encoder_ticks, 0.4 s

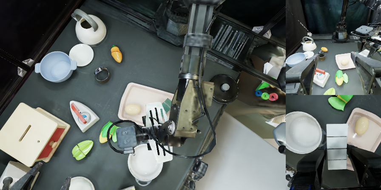R joints 19 20 -6 -18 72 77, -107 -13 124, 25 15 -95, 63 -78 4, 37. L joints 8 -52 74 5 -21 -4, 37 178 260, 10 -99 -2, -99 -10 1, 68. Camera -101 10 698, 11 -20 -97, -87 -49 0
2270,2279,1981,1846,2868,2921,37,2138,1452,2894,2101,1811,1997,68

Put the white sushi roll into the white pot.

2277,2383,1786,1865,2900,2777,29,2138,1452,2894,2101,1811,1997,68
